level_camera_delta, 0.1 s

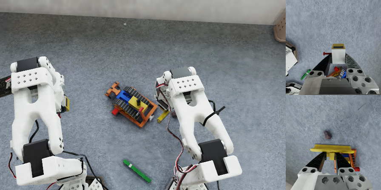R 66 483 187, -1 100 5, -69 3 -72, 9. L -169 457 189, 1 100 -1, -14 1 99, 25. Camera 553, 3 91 41, 100 -3 0

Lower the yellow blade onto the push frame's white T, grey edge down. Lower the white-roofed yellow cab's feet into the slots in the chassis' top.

R487498489500488500491 L531500516500516500475
